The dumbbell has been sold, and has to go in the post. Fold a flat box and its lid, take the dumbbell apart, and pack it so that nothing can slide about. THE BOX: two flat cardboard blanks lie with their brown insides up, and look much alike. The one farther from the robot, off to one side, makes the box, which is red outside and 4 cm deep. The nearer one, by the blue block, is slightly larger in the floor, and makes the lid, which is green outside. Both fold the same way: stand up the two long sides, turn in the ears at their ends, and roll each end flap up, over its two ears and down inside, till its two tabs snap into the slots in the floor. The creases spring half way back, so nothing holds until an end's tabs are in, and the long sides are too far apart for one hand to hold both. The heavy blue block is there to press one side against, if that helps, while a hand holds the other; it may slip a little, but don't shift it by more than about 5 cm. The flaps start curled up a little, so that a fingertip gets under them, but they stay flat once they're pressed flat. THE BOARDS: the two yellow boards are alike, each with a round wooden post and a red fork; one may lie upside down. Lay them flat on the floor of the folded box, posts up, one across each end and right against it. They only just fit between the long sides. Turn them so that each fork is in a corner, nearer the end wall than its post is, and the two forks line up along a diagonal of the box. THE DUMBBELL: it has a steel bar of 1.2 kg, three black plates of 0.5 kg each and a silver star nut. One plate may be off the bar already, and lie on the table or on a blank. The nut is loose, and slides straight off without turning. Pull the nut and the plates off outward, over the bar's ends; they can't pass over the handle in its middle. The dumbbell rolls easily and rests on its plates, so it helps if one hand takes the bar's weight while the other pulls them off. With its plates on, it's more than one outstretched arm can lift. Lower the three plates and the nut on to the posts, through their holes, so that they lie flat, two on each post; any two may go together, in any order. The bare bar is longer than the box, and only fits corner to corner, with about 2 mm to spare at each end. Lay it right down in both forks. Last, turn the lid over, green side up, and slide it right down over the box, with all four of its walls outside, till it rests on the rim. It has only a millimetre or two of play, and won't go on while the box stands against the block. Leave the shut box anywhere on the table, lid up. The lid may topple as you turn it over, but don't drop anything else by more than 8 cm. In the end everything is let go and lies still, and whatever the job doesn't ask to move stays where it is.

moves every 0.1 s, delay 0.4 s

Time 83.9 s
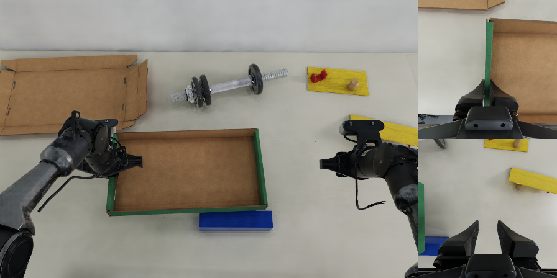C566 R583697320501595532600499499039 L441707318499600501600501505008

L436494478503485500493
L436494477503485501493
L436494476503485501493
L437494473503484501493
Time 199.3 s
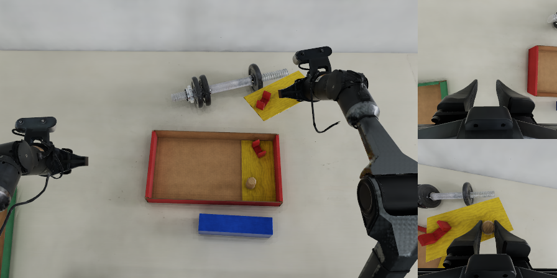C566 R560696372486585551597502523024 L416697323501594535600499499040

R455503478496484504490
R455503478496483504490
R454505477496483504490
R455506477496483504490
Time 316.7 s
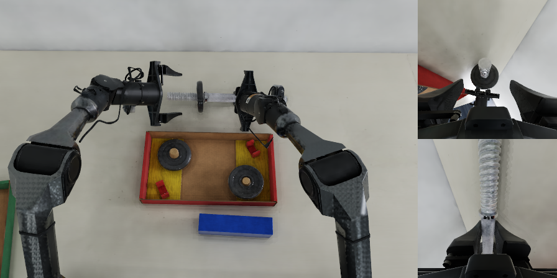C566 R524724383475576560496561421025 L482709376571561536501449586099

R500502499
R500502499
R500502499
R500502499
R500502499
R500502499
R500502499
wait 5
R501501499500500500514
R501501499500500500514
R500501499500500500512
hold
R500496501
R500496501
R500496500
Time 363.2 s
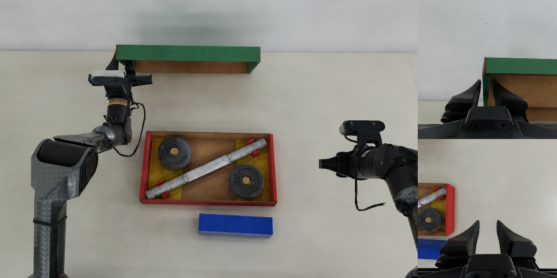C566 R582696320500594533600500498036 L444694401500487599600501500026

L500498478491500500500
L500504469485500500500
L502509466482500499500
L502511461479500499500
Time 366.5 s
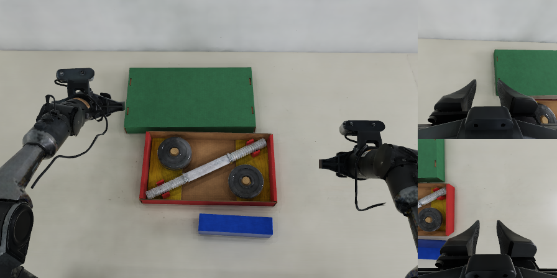C566 R582697320500594533600501497037 L432696365503577564600498499045

R464517553493537517500 L505525518485454465500
R463517553494538517500 L504525519484454465500
R462517553494538517500 L504525519484454466500
R462517553495538518500 L505525519483454466500
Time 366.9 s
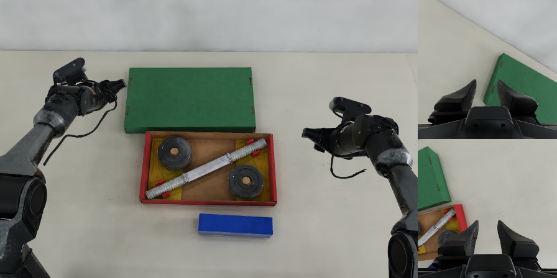C566 R573701335495596527594514469040 L433703372503584554587471541045

R462518553495538518500 L505525519482455466500
R463517553496539518500 L504517511487469477500
R463517552496539518500 L503508503493484488500
R463517552496539519505 L502501499497495496500
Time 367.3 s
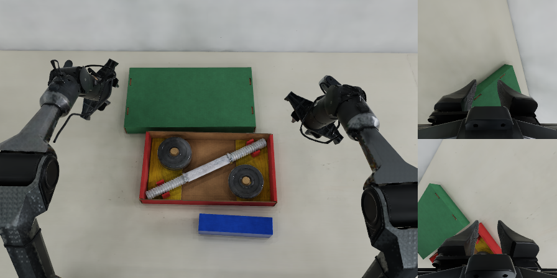C566 R562707353490596525570525433040 L435712379511590541540458581045

R462517551497539520505 L502499499
R474513533497526515500
R486508515498514508500
R494504503498505503500
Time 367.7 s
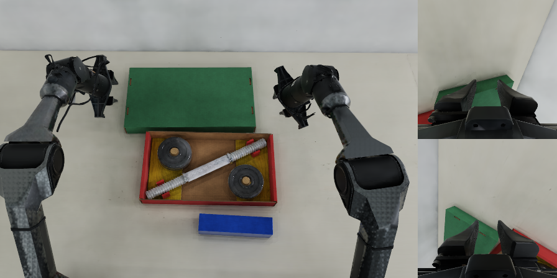C566 R551712372484595528531532411041 L435718383520592535501465594045

R498502501499502502500
R499501501
R499502500
R499502500
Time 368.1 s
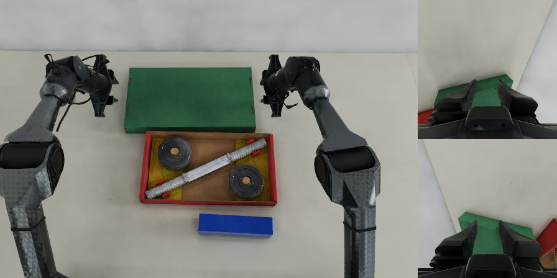C566 R543716382480593532502533406044 L435717383520592534500465594045

hold
hold
hold
hold
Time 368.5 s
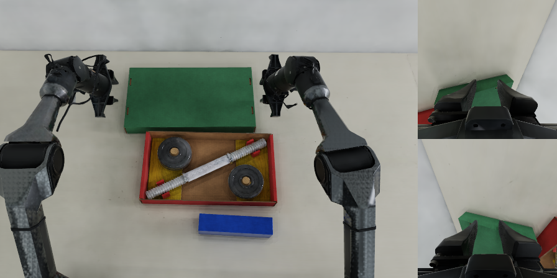C566 R542716382479593532501533405044 L435717383520592534500465594045

hold
R499510501 L503510499
R497519502 L506519498
R498518502 L506518499
R494518501 L508519499
R492517501 L509516500
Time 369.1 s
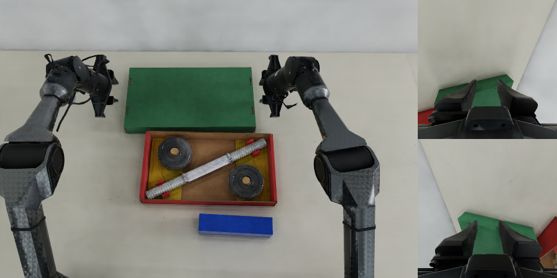C566 R542717382479593531501532405044 L435718383520592534500465594045

R492514501 L509514501
R489510500 L510509502
R488506500 L511505502
R488503500 L511502502
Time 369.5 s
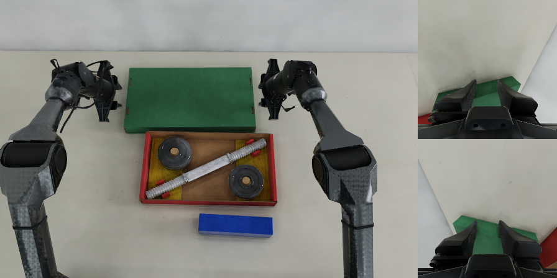C566 R542722383479593531500532405044 L437723382521592533499466594045

R489502501 L510502502
R489500502 L509502502
R488499502 L510502502
R486499501 L512502502
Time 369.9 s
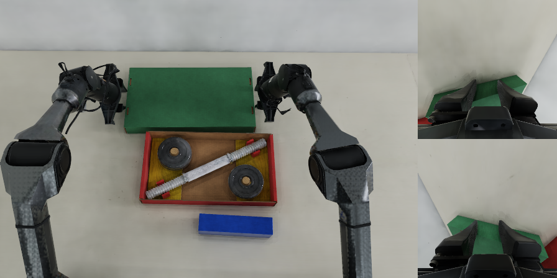C566 R539725382479593530500531405044 L440725382521592533500466594045

R486500500 L511502501
R487500499 L511501501
R487500498 L511501501
R486500498 L511501501
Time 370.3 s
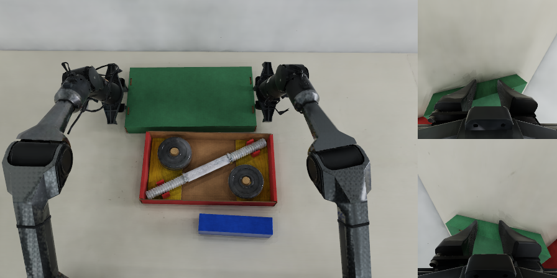C566 R539725383480593531499531405044 L441725382520592533499466594045

R486500498 L511501501
R487500498 L511501501
R488500498 L511501501
R489500498 L510501500
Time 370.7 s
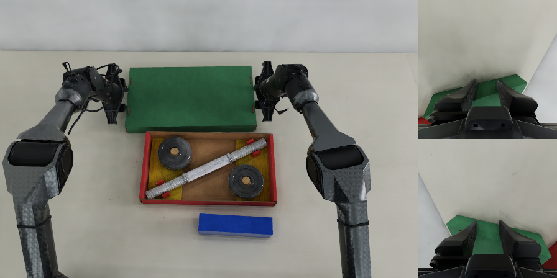C566 R539725383480593531499532405044 L441726382520592534499466594045

R490500498 L510501500
R490501498 L510501500
R490501498 L509501499
R490500498 L509501499
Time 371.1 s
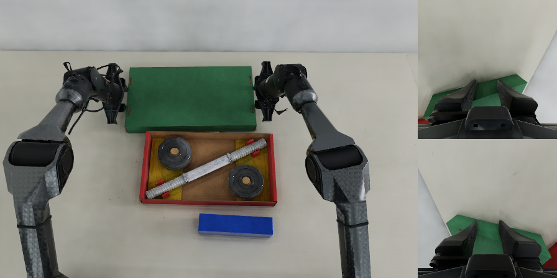C566 R539725383481593532500532405044 L441726382519592534500465594045

R490500498 L509501499
R490500498 L509501499
R490500498 L509501499
R490500498 L509501499
R490501498 L509501499
R490500498 L509501499
R491489498 L509490499
R491478498 L509480498
R491468497 L508470498
R491461497 L508462498
R491455495 L508456497
R492452494 L509455495
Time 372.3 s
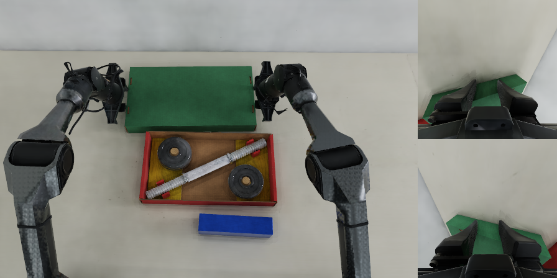C566 R539725383482593532500532405044 L441725383519592535500465594045

R494456486502501502500 L511460486
R496463478 L513466478
R498474468 L516475468
R499484464501501502500 L517484462499501497500
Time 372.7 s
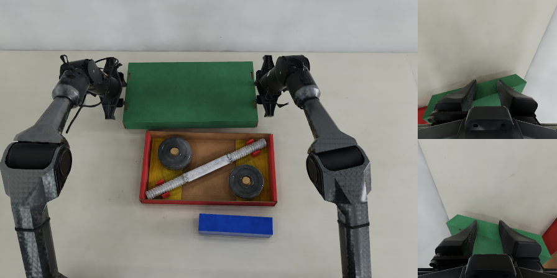C566 R539717383482594530501531405044 L441717382518592533500466594045

R500488462 L518489460500501497500
R500489460502500502500 L518491460501501497500
R497489473503500502500 L516491473502501497500
R497488473503500503500 L516491474502501496500
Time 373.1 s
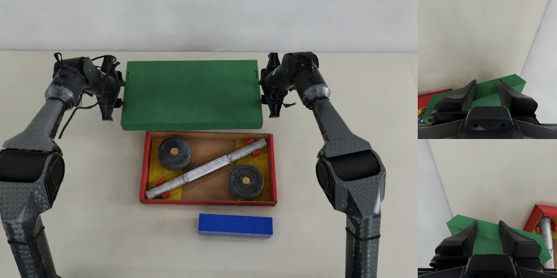C566 R541708375483594530500530405044 L443709374518593533501466594045

R498488469503500503500 L517491470502501496500
R497489475503500503500 L516491475502500496500
R497490472503500503500 L516492473502500497500
R498490468503501503500 L517492470502500497500
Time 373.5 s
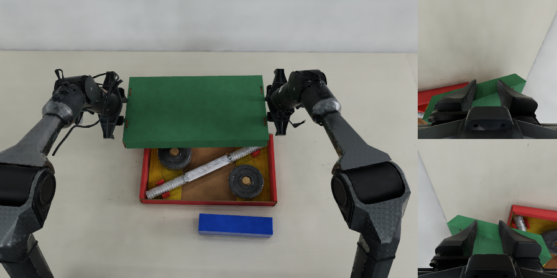C566 R544707362485595528500528404044 L445709362519593531502468595045

R496490475503501503500 L515491475501500496500
R497490473503501503500 L516492473501499496500
R497490471503501503500 L516491472501499496500
R497491475503501503500 L516491476501499496500
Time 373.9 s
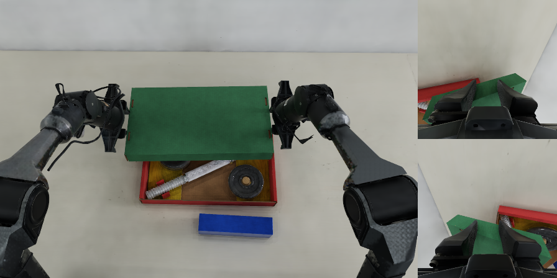C566 R546706352485595528500529404044 L448709353519593531503467595045

R496492478502502504500 L515492479501498496500
R495492481503502504500 L514493483502498496500
R495492482503502504500 L514493484502498495500
R494492485503502504500 L513492487502498496500
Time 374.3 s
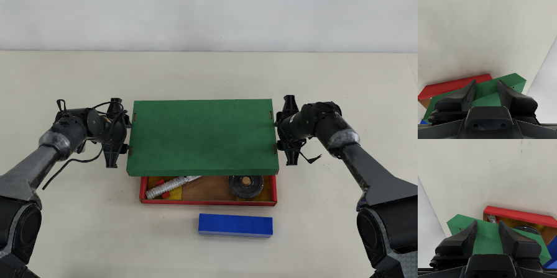C566 R548705342486595528501528404044 L450709343520593530505468595045

R493492489503502504500 L512491491502497496500
R492495493503502504500 L511493495502497496500
R491498497503502504500 L510496498502497496500
R490500499503502504500 L509497499502497496500
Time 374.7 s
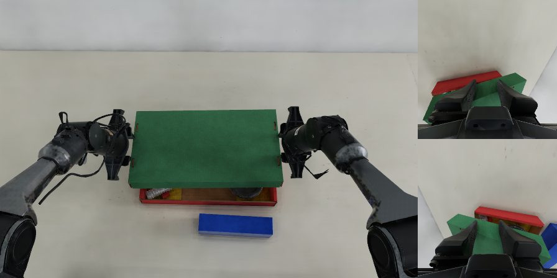C566 R550705334486595528501528404044 L452709336520593529506469595045

R490500499503502504500 L509498500502497496500
R491501499503502505500 L510499500502497495500
R491499500503502505500 L510496501502498495500
R490496502503502505500 L510495502502498496500
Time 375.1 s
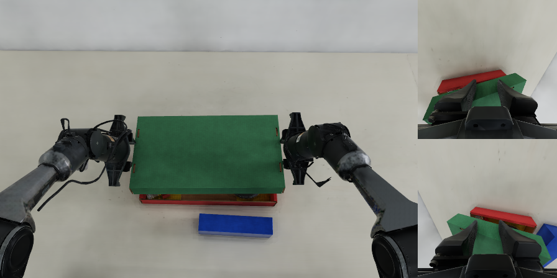C566 R550706331487595528501528404044 L453710333520593529506469595045

R490493503503503505500 L509493503502498496500
R490493503503503505500 L509493504502497496500
R490493503502503505500 L509493503502497496500
R490493503502503505500 L509493503502497496500
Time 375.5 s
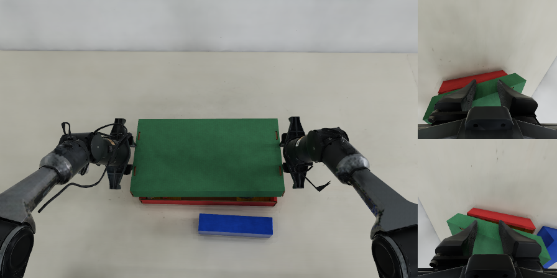C566 R550708330487595528502528404044 L453712332521593529505469595045

R490493503502503505500 L509493503502497496500
R490493503502503505500 L509492503501497496500
R490493503502503505500 L509492503501498496500
R490493503502503505500 L509492503501497496500
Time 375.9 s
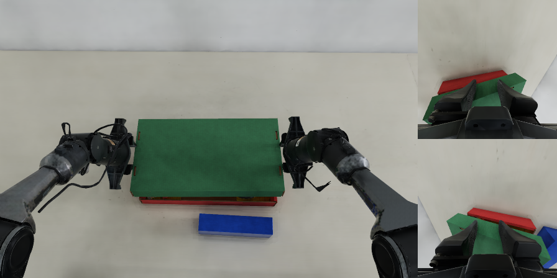C566 R550708330487595528502528404044 L453712332521593530505468595045

R490493503502503505500 L509492503501498496500
R490493503502503505500 L509492503501497496500
R490493503502503505500 L509492503501498496500
R490493503502503505500 L509492503501497496500
R490494501502504505500 L506494504501498496500
R490495499502505504500 L504496505501499496500
R490495499502505504500 L504496505501499496500
R490497500503504504500 L504498504501498496500
R491499502503503505500 L505500504501498496500
R491497504503503505500 L505499504501498496500
R491498504503503505500 L505501502501497496500
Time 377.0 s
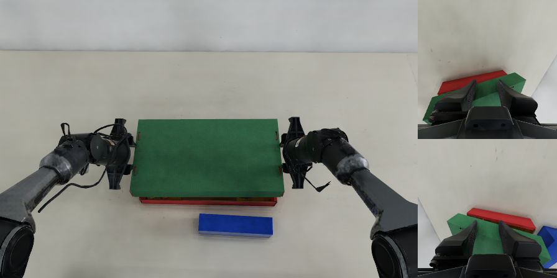C566 R550708330487595527501528404044 L453712332521593530506468595045

R491501504503503504500 L505503502500497497500
R491500504503503504500 L505502501500497497500
R491499503502503504500 L506499501500498497500
R492498503502503504500 L506497500500498497500
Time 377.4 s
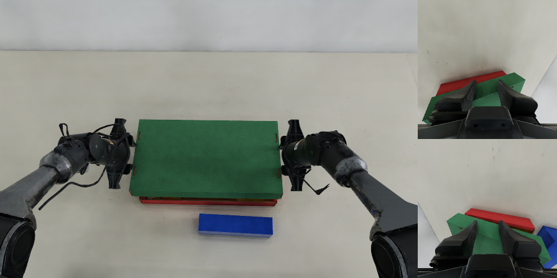C566 R550709329488595528500528404044 L453713333522593531507467594045

R492498503502503504500 L506496500500498497500
R491498503502502504500 L506496500499498497500
R491498503502502504500 L506496500499498497500
R492498503502502504500 L506496500499498497500
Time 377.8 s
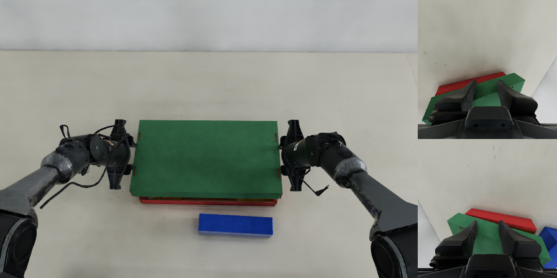C566 R550710329487595529500529404044 L452715333522592531506467594045

R492498502502502504500 L506496500499498497500
R492498502501503504500 L506496500499498497500
R492498503501503504500 L506496500500498497500
R492497503502503504500 L506496500500498497500
R492497503502503504500 L506496500500498497500
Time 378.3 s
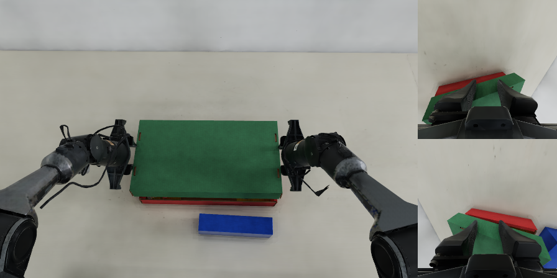C566 R550710329487595529500529404044 L452715333522592531506467594045

R492497503501503504500 L506495500500498497500
R492497503501503504500 L506495500499498497500
R492498499502502504500 L506496497499498497500
R493500496502502504500 L507496493500498497500
R494500493502501504500 L507497490499497497500
R495499492502501505500 L508495490500497497500
R494495496503501505500 L508493491501496497500
R494494499503502504500 L508493491501497497500
R495494499502502504500 L509493493501497497500
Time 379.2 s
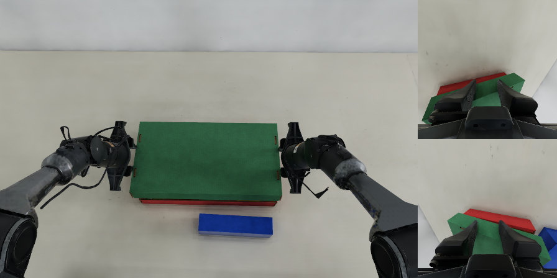C566 R550711328487595528500528404044 L452716332522593531506467594045

R496494499501502504500 L511494494500498497500
R497496498501502504500 L511493494500498498500
R496497498502502505500 L511493494
R495500499502502505500 L510496495501499499500
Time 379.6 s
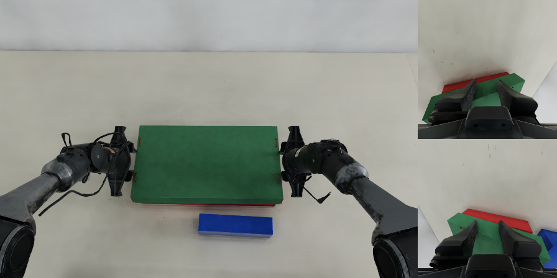C566 R550712327486595529501530405044 L453716329522592532504466594045

R494502499503502505500 L509499495502499499500
R494503499503502505500 L509501495502499499500
R494505499503503505500 L509501495502499499500
R494503500503503505500 L509500495
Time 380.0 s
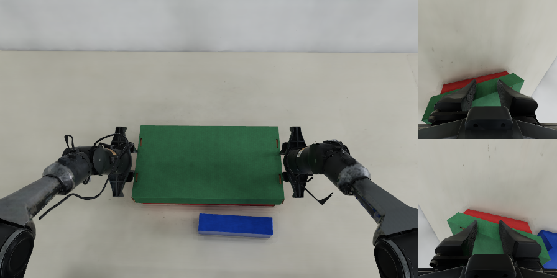C566 R551712326485594530501531405044 L453716329521592534504465593045

R494504499502503505500 L509499496
R494505499502503504500 L509498496
R494504499501503504500 L509497496
R493502499500502504500 L508497496
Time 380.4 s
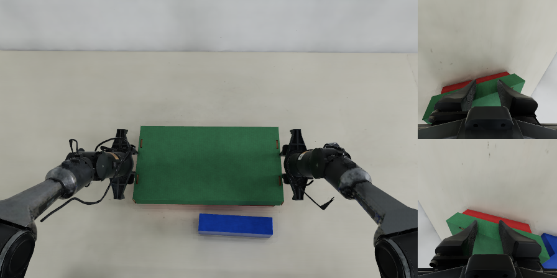C566 R551714326483593533501534406044 L453717329519591537504461592045

R493500498499502503500 L508497496
R493499498499502503500 L508497496
R493499497499503503500 L508497496
R493499497499502503500 L508497496
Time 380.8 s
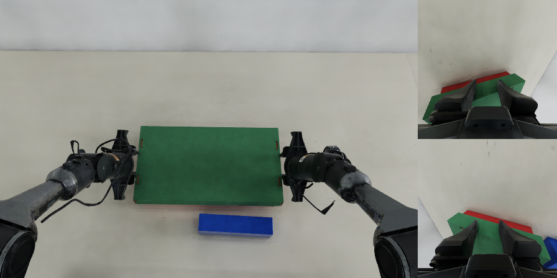C566 R551716326482591536500537407044 L454717329519591538504461592045

R493499497499502503500 L508497496
R493499497498502503500 L508497496
R492499497498502503500 L508497496
R492499497498502503500 L508497496
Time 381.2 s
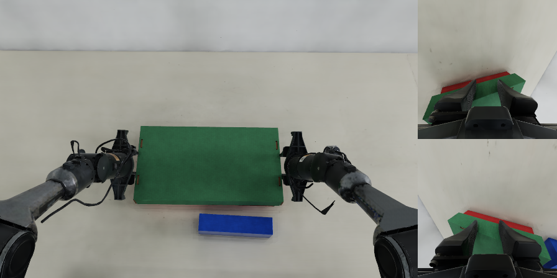C566 R551716327482591537500537407044 L454717329519591538504461592045

R493499496498502503500 L508497496
R493499496498502503500 L508497496
R493499497498502503500 L508497496
R492499497498502503500 L508497496
R492502497498502503500 L508501497
R492506498497502503500 L508504499
R492509499497502503500 L508507500498500499500
R492510500497503504500 L508508502
R492509500498503504500 L508507503
R493508500499503503500 L508507503
R493508500499503503500 L508506503
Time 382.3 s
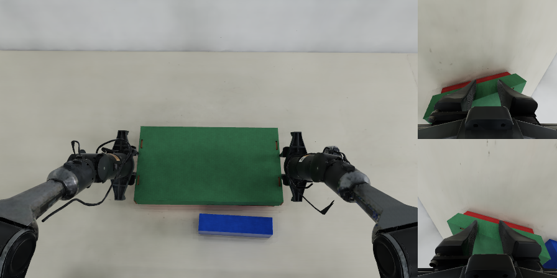C566 R551718327482591536500537407044 L454718329519591537505461592045

R493509500499502503500 L508507503500499497500
R492506499499502503500 L507503502500499497500
R492502498499502503500 L507501502500498497500
R492501497498502503500 L507500501500498498500
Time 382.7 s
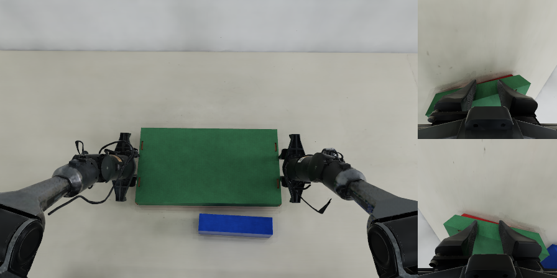C566 R551721327482592535499536407045 L454722329518592535506463593045

R492501497498502503500 L507500501
R499501497498502503500 L500500501499498498500
R507501497498502503500 L493500501
R514496497498502503500 L485494501
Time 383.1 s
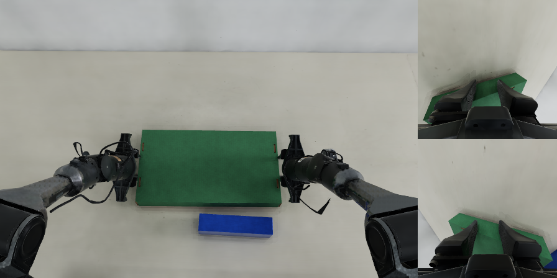C566 R551723328482591536499537407045 L454724329519591536506462592045

R521490497498501502500 L477488501
R527478497 L473477501
R531468499 L469467502
R532462500 L469462503
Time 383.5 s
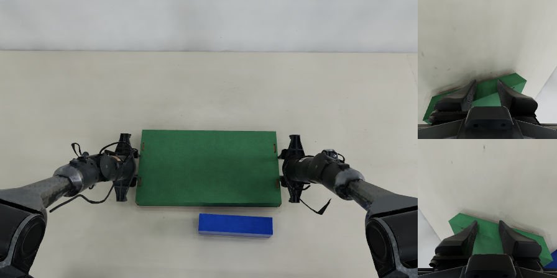C566 R551723328481591537498537407045 L454724329520591536505462593045

R533462499 L468461502
R527474497 L474473501
R521487497499500497500 L479485500
R517496497499501497500 L483494500
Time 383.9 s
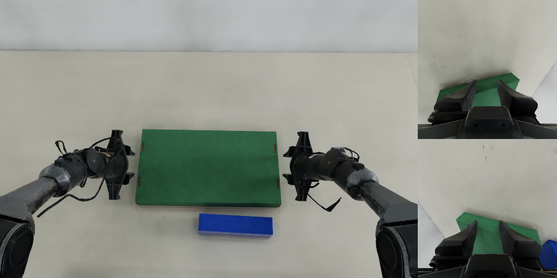C566 R555716327477591536495536407045 L450717329523591535503464593045

R516498498 L484497501
R515498499 L485497502
R515497499 L485496502501500503500
R512498499 L488497501
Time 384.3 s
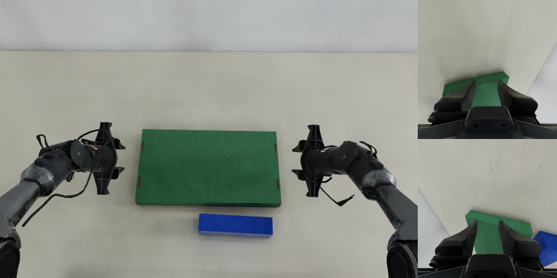C566 R558709327477591535496535406045 L446709329523591535503464593045

R508499499 L493498501
R504499500 L496499501
hold
hold
